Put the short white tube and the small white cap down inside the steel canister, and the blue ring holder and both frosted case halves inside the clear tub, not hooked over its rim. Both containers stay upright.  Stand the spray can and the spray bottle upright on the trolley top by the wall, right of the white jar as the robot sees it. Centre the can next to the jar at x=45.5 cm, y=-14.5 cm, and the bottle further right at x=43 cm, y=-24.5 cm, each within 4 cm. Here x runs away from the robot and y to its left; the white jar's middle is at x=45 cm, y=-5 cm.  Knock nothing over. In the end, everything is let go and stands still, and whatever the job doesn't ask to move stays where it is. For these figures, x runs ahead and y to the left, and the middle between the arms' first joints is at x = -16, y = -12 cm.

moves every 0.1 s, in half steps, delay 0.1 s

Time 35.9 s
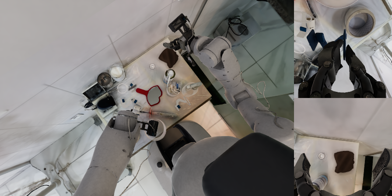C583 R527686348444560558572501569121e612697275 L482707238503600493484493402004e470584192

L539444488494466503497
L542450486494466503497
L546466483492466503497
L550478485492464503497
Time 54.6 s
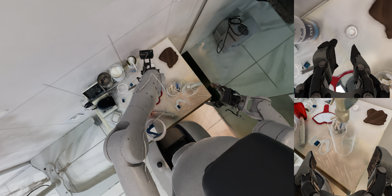C583 R576715283411531533535500594101e663669194 L503729320495586550599500510023e484626229

L502510504
L500504502
Le490508497
Le490508497
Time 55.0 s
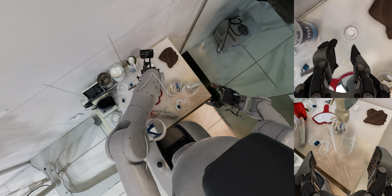C583 R576715283411531533535500594101e663669194 L503731321495587550600500509023e484628229

hold
hold
hold
hold
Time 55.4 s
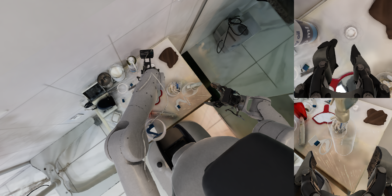C583 R576715283411531533535501594101e663669194 L503731321496587550600500509023e483629229

hold
hold
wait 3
L501518510
L502534522
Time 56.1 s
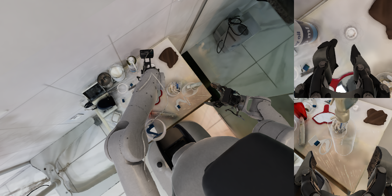C583 R576715283411531533535501594101e663669194 L503731321496587550600500509023e484630229

L502544524
L500540522
L498532518e510552501
L499522514e502542498
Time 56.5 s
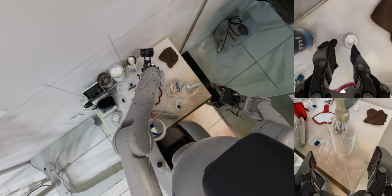C583 R576715283411531533535501594101e663669194 L503739326495587550600501508023e488638231

L501518510
L499516510
L501514510
L499514508
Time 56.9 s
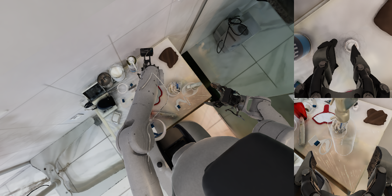C583 R576715283411531533535501594101e663669194 L503743328496587550600500509023e489645231

L499514508
L499512506
L499510506e502524496
L498506504500502500477e498518496
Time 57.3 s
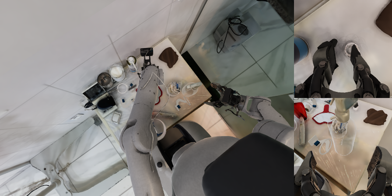C583 R576715283411531533535501594101e663669194 L503745329495587550600501508023e491648231

L502502502500500498477
L498498502500500500488
L498498502500498500495
L500498502500500500495
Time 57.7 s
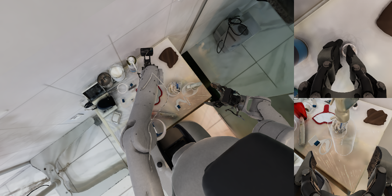C583 R576715283411531533535501594101e663669194 L503745329496587549600500508006e491650231

L502500502502500500495
hold
hold
hold
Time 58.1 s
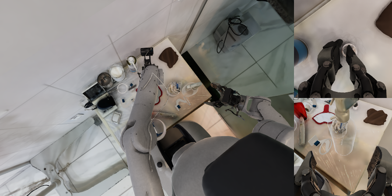C583 R576715283411531533535501594101e663669194 L503745329496586550600500508006e491649231

hold
L498476500
L498450500
L498414498500506502495
L499394492498510504495
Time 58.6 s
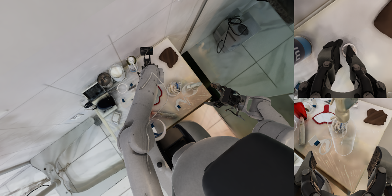C583 R576715283411531533535501594101e663669194 L503740328496587549600501508006e488644230

L494384483495520508495e449416483
L490384475493526509495e450420475
L491386471493528509495
L489386471493530511495
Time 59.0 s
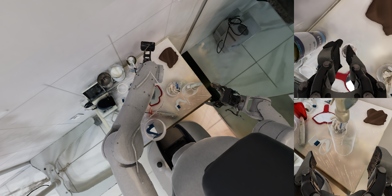C583 R576715283411531533535501594101e663669194 L501719323498589545600506493006e479628227

L471402469493532513495
L457416469493532513495
L439450470493528513495e465470468
L430474475493526513495e464490474
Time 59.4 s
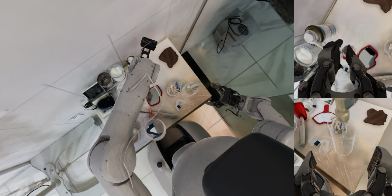C583 R576715283411531533535501594101e663669194 L495701317500592539594513469006e474614222

L444492480493520507495
L445502486495516506495
L433510485495518508495
L423516484495518510495
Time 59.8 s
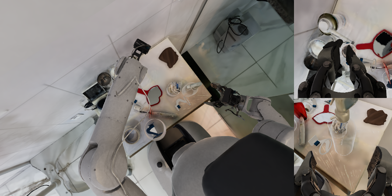C583 R576715283411531533535501594101e663669194 L484700312500594534587517454006e469613218

L425518482495516510495
L427520483493516507495
L427520483493518507495e475526489
L425520484495518508495e475528489
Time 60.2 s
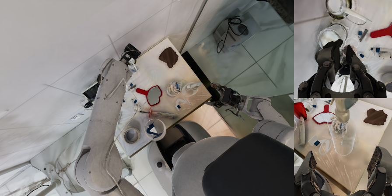C583 R576715283411531533535501594101e663669194 L469704308499595530579519441006e466615216

L431520485495518506495
L429518485495516508495
L429518485495516508495
L439516486495514506495
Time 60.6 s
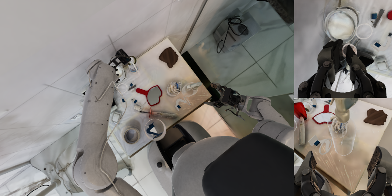C583 R576715283411531533535501594101e663669194 L455708305498596526569521430006e462620214

L451514489495510506495
L461512492495508506495
L470508495498508504495
L484504496e494512497
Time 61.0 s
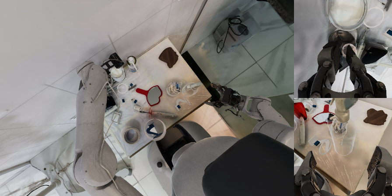C583 R576715283411531533535501594101e663669194 L446710303496597523562521424006e461623215

L486504497500502502495
L488504497500504500495
L488504499498504500495
L484504498498504502495
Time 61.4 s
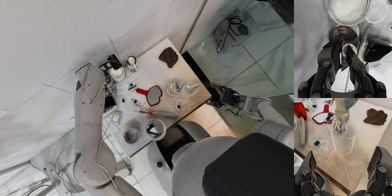C583 R576715283411531533535501594101e663669194 L443711302496597523560521422006e461624214

L486504499
L486504497500504502495
L488504497
L492502497
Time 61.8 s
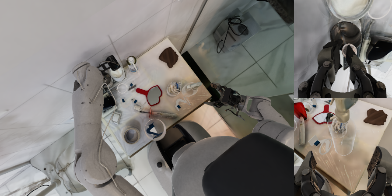C583 R576715283411531533535501594101e663669194 L440712302495597522557521421006e461625215

hold
hold
hold
L502520502
L503540506
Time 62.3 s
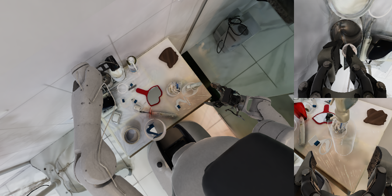C583 R576715283411531533535501594101e663669194 L440712301495597522557521421006e461626215

L504552504
L504546504
L500536504
L502526504
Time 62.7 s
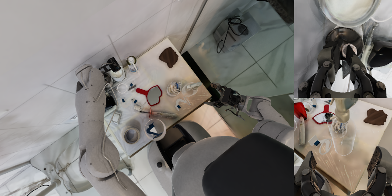C583 R576715283411531533535501594101e663669194 L440721302495597522557521421006e462632217

L500520502
L500518502
L500518502
L502516502
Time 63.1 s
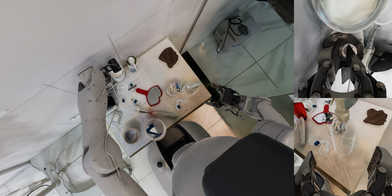C583 R576715283411531533535501594101e663669194 L440725303495597522557521421006e463635218

L502516502
L500514502
L500512502
L500506502500500500514
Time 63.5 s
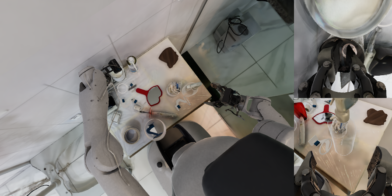C583 R576715283411531533535501594101e663669194 L440728303495597522557521421006e464637218

L502502502500500500505
hold
hold
hold
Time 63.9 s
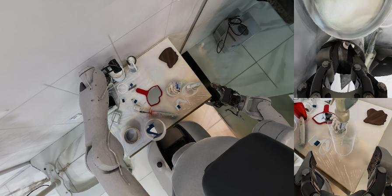C583 R576715283411531533535501594101e663669194 L440728303495597522557521421011e464637219

hold
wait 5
L500482498
L500464496
L500436496
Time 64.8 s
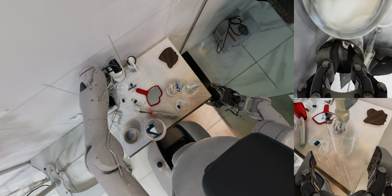C583 R576715283411531533535501594101e663669194 L440726302495597522557521421010e464636218

L500422496
L502430498
L502448498
L502476498
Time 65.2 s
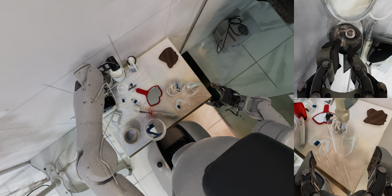C583 R576715283411531533535501594101e663669194 L440714302495597522558521421010e461627215

L500490500
L507500493498492498500
L513504487496484496500
L522506482497474494528
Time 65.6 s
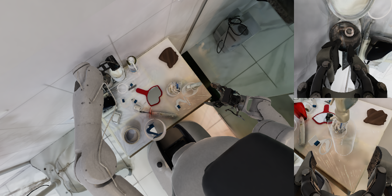C583 R576715283411531533535501594101e663669194 L441712301495598521561520423010e461625214

L526508479497466492528
L529508473495466491519
L529508473495466491500
L531508475495464491500
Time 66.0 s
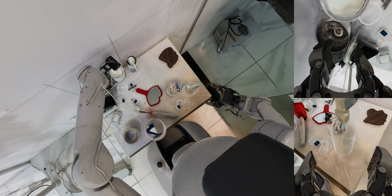C583 R576715283411531533535501594101e663669194 L445715296495598517579514440037e459624213

L531508475495464491500
L531508475495466491500
L529508475495466491500e484510484
L529508475495464491500e484512484
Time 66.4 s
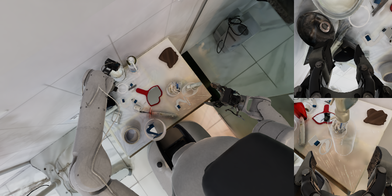C583 R576715283411531533535501594101e663669194 L451717291496599512593508463037e457623211

L533512475495464489500
L533512475495464489500
L531510475495464489500
L529510473495466491500
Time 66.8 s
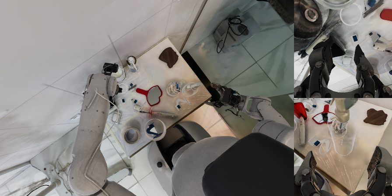C583 R576715283411531533535501594101e663669194 L456719286499600508599501490037e455625208

L529510473495466491500
L531510475495464491500
L531510475495464491500
L531512475495466491500e482520480
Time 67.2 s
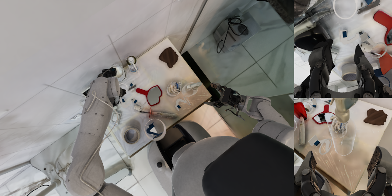C583 R576715283411531533535501594101e663669194 L462721280504600504598496520037e452626205

L531512475497464490500e480524478
L533512475497464490500
L531510475495464491500
L531512475495466491500
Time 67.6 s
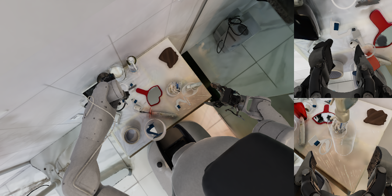C583 R576715283411531533535501594101e663669194 L467723276508600502590492543037e450629202

L531512475497466490500
L531512475497464490500
L529510475495464491500
L531512475495464491500
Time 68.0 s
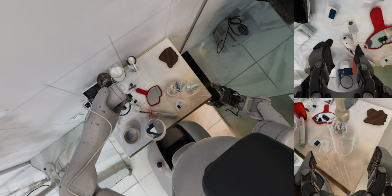C583 R576715283411531533535501594101e663669194 L473726270513599502574489566037e447633198

L528510479497468492500
L522506486499480492500
L517504490499484494500
L511504489498482496500
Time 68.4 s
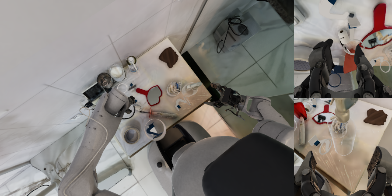C583 R576715283411531533535501594101e663669194 L478728267518598502559487580037e445637194

L507506487496484498500
L507504489498486498500e502476502
L505502492498490500500
L507502491498492500500
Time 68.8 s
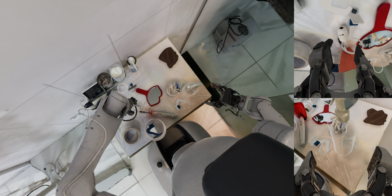C583 R576715283411531533535501594101e663669194 L480729265520598503549487586037e445634194

L511502491498488498500
L511502491498490498500e500486500
L502502496
hold
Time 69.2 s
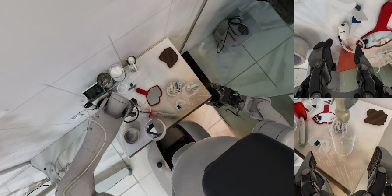C583 R576715283411531533535501594101e663669194 L481729263521598503543488590037e445632194

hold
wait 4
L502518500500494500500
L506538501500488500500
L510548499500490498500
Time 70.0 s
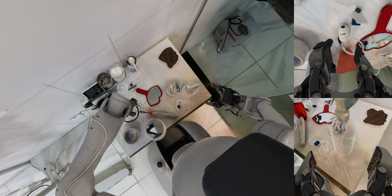C583 R576715283411531533535501594101e663669194 L481732264520598504540488591037e445633195

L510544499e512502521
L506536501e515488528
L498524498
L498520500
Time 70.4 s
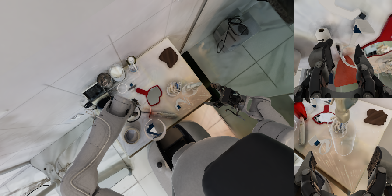C583 R576715283411531533535501594101e663669194 L483739264521598505538487592037e447634198

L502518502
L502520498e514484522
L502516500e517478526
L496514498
